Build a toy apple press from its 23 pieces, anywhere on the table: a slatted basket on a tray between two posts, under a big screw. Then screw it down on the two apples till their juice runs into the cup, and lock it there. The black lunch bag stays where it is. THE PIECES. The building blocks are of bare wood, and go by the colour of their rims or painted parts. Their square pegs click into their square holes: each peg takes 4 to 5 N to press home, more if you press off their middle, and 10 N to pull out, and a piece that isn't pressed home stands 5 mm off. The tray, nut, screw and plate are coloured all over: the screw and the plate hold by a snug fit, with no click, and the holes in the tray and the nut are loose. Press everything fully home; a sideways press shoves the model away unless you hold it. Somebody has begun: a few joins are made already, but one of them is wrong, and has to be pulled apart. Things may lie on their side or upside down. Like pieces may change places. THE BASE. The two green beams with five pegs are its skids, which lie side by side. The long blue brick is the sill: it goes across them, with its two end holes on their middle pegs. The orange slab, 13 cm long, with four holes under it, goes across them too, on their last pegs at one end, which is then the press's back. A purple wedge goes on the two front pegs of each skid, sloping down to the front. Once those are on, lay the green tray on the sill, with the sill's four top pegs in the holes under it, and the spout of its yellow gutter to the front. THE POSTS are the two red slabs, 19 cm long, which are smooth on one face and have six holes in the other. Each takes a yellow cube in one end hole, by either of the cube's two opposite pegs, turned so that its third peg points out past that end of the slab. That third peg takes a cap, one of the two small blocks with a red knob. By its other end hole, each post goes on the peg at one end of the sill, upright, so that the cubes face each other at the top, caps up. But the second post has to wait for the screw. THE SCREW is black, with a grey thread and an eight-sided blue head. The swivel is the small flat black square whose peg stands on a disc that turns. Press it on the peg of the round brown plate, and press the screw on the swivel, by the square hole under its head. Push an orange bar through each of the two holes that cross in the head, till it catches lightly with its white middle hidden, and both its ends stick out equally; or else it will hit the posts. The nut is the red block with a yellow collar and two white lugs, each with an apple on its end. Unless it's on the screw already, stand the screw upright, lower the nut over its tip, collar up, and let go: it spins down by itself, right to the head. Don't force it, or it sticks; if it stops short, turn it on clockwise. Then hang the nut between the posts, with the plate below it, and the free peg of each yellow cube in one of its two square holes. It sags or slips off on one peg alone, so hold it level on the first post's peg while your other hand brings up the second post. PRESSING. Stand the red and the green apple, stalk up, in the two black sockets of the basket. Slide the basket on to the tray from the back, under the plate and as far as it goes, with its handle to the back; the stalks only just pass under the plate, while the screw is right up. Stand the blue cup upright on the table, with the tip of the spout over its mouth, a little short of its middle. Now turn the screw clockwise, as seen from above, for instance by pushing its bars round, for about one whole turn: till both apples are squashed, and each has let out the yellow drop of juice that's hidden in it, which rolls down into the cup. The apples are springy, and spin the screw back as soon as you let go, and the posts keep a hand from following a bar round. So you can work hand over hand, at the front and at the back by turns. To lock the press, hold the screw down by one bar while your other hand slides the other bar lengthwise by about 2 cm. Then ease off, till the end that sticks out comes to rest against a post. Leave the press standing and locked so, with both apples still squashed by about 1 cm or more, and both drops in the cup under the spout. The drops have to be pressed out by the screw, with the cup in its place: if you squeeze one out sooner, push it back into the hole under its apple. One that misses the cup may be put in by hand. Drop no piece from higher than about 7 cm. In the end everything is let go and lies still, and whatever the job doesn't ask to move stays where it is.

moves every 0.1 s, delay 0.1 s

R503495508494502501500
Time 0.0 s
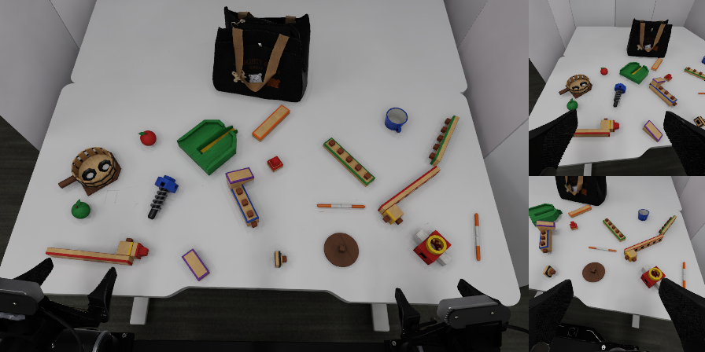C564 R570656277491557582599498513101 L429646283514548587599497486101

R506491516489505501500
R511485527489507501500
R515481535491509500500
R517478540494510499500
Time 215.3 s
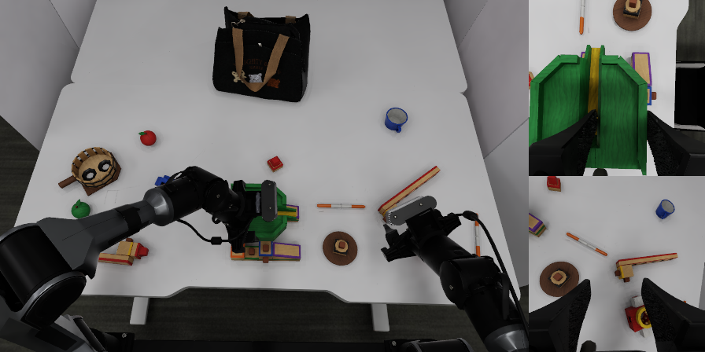C564 R571674312493577564589476538059 L497688313535594503500503400055

R512492503494509508500 L499504496
R512492503494510508500 L500503497
R508494502496507506500 L500503497
R507495502497505506500 L500503497
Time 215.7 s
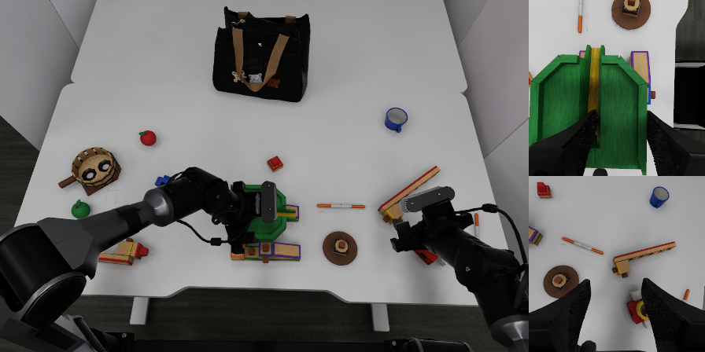C564 R575672313493580560595486529059 L497688313534594502499503400055

R507495502497505506500 L500503497
R507494503498505506500 L500503498
R507494503498505506500 L501502498
R507494502498505506500 L501502498
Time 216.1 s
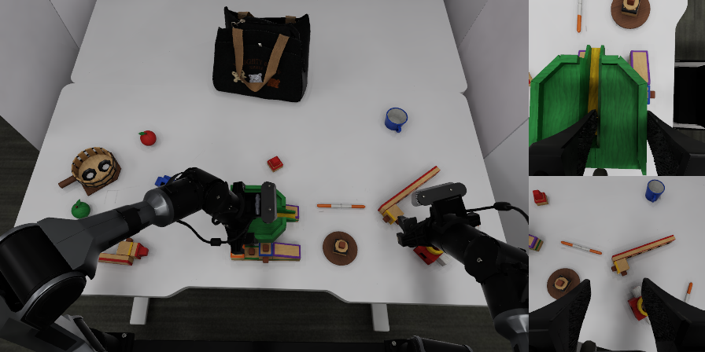C564 R577671313492581558597493523059 L496688313534594502499503400055

R506494502498504505500 L501502498
R503496501498502504500 L500502498
R501497501 L500502498
R500498501 L500502499
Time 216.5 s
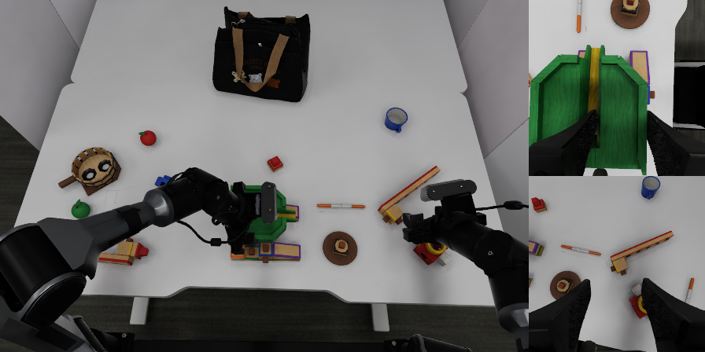C564 R579670314490581557598498519059 L496688312534594502499502400055

R500497501 L501502499
R500497501 L500502499
R500497501
R501498501 L501502499
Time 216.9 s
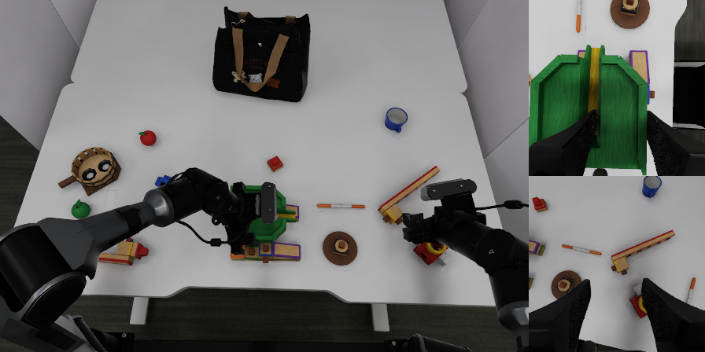C564 R579670314490582557598499519059 L496688312534594502499502400055

R500498501
R500498501
R500498501
R500498501
R500498501
R500498501
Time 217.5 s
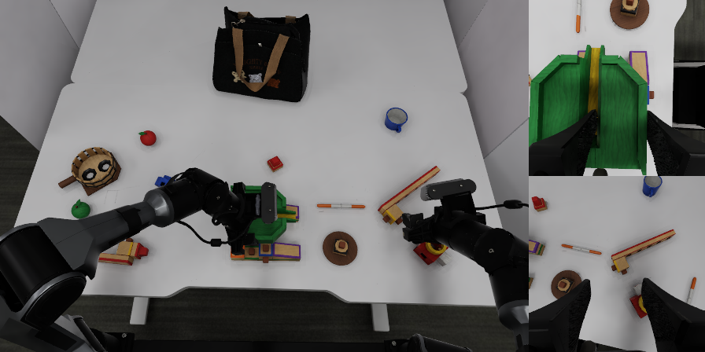C564 R579670314490582556598499519059 L497688312534594502499502400055

R500498501
R500497501
R500498501
hold
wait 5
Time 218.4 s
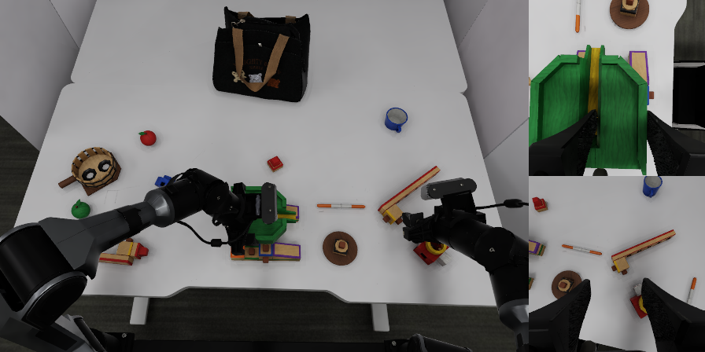C564 R579670314489582556598500519059 L497689312534594502499502400055

hold
hold
L505500495
L509500492499500499490
L510501491
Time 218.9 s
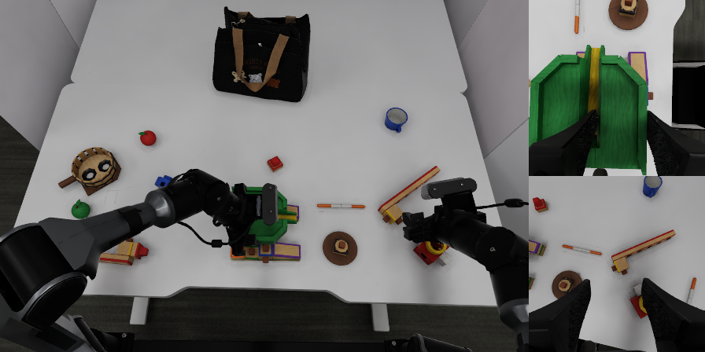C564 R579670314489582556598500519059 L498689311535594501498502400055

L508502492
L507503494
L506504495
L504503497
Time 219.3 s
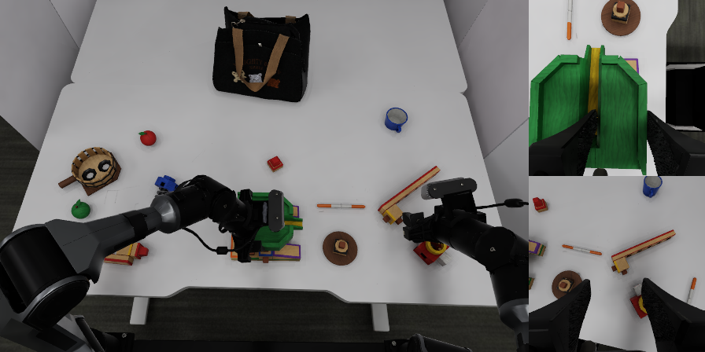C564 R579670314489582556598500519059 L500689309535594500498501400055

L502505499
L501507500
L500507501
L500504501
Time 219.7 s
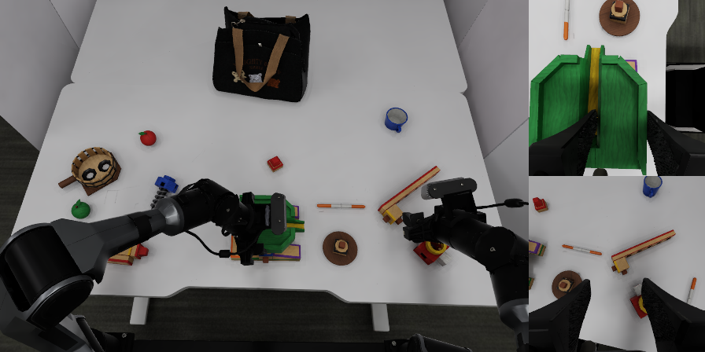C564 R579670314489582556598500519059 L501691308535594501498501400055

hold
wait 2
L500501500
L499503500
L499504499
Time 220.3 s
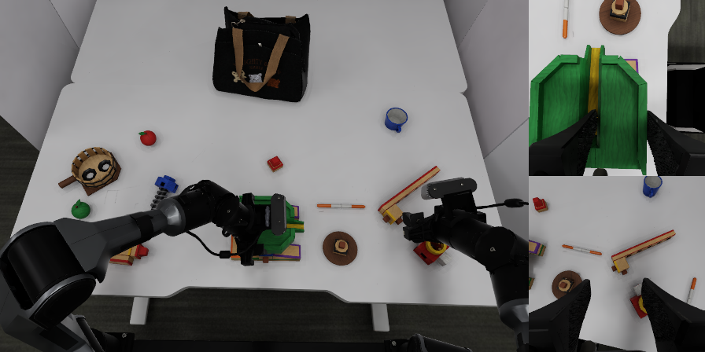C564 R579670314489582556598500519059 L501692308535594501499501400055

L499505499
L499505499499500501490
L499505500
L498505499
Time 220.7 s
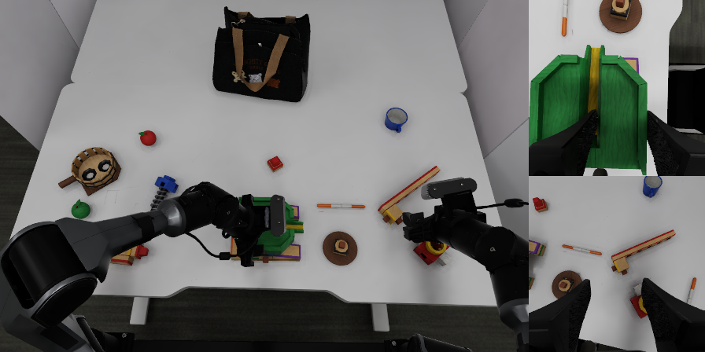C564 R579670314489582556598500519059 L501693308535594501500501400055

L498506499
L498505499
L498505499
L498505499
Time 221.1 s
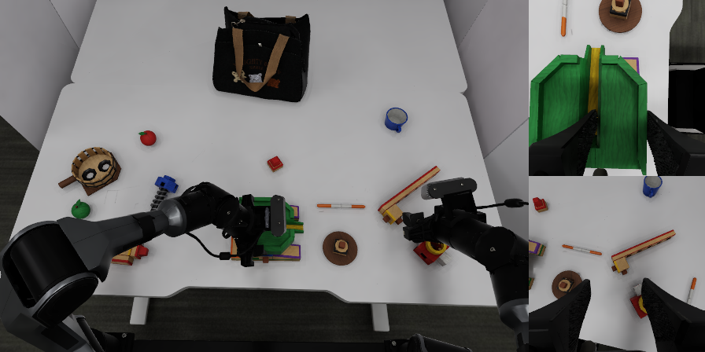C564 R579670314489582556598500519059 L501694308535594501499501400055

L498505499
L498505499
L498504499
L498504499
L498504499
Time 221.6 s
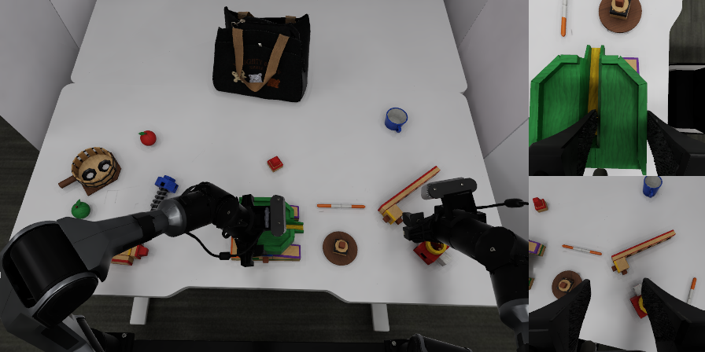C564 R579670314489582556598500519059 L501694308535594501499501400055

L498506499
L498508498
L498510497498500502490
L497512497498500502490
L496513496498500503490
L495514495497501503490
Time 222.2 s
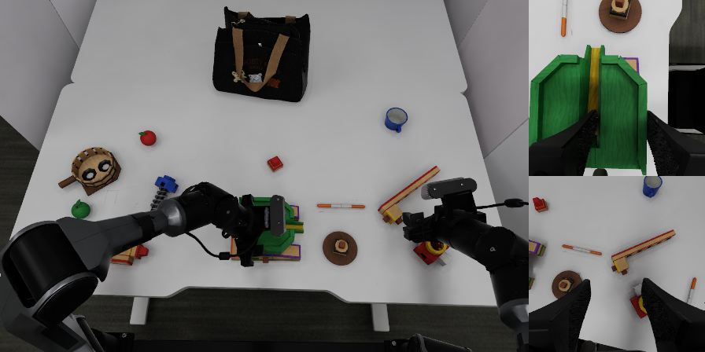C564 R579670314489582556598500519059 L501694308536593501499501400055

L495514495497501503490
L495514495497501503490
L495513494497500503490
L496507495498500503490
L497505497498500502490
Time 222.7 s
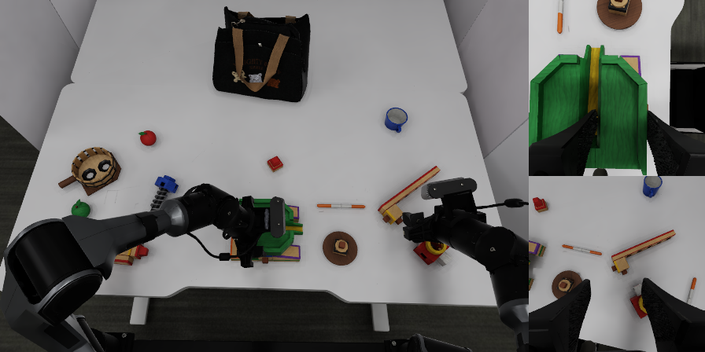C564 R579670314489582556598500519059 L501696308535594500499501400055

L499503498499500501490
L500500500500500500490
L501498501
L501498501
L501498501
L501498501
L501498501
L501498501
L501498501
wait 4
